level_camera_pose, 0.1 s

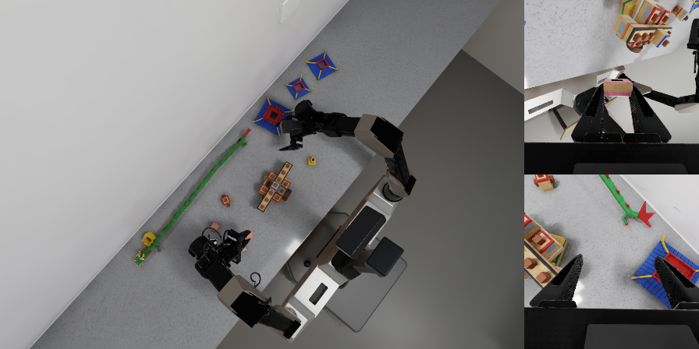R 65 1167 348, -76 64 -12, -15 0 99, 96. L -56 1133 -31, 58 65 49, 6 -63 77, 31. Camera 1303, 0 99 17, 100 0 0
R516792337424564488485500599096 L486783242558565549506437577031

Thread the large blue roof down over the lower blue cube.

R517796349424564507509500600096 L486783242558565549506437577000
